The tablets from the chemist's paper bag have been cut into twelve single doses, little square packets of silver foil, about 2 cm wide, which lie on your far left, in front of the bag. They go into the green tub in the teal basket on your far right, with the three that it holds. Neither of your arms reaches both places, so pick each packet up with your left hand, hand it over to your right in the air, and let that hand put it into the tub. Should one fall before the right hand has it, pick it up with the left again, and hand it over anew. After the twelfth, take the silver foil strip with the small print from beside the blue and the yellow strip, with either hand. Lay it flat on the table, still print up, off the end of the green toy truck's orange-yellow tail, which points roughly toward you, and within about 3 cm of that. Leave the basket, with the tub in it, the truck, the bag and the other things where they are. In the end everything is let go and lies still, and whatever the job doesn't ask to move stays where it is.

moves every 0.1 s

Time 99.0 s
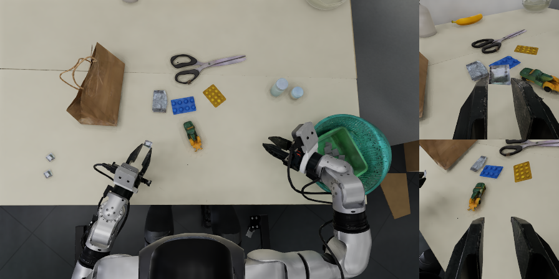C580 R544676280429552547569538562021e580653216 L470687277541515590590508457019e439681191

R436508492482481522500 L582487500520525500490
R444509493482483519500 L576489499517522500490
R449509493483484517500 L569491497514520500490
R457509495488489512500 L556493497509513500490
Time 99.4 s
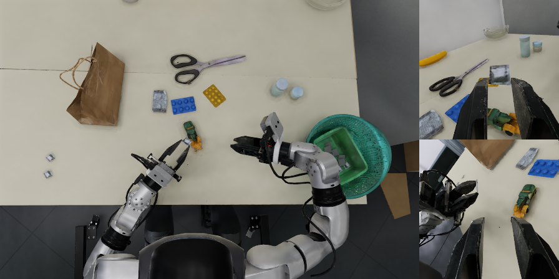C580 R523678279411539522543563564021e575660229 L495683279563497578577520439019e445688202

R461508498492492507500 L547494497505508500490
R470507500496496503500 L529496496502504499490
R475504501499498502500 L516497496
R481502501 L506497496
